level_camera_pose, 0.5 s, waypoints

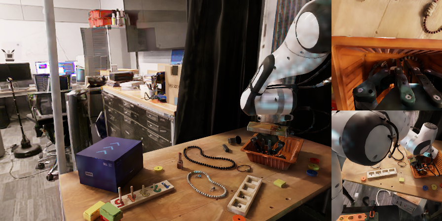R 415 440 850, 1 100 -1, -81 1 59, 7. Camera 466, -1 25 97, 100 3 0
R604610463501600499419501559007

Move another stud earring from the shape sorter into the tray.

R603609463501600500419501558022
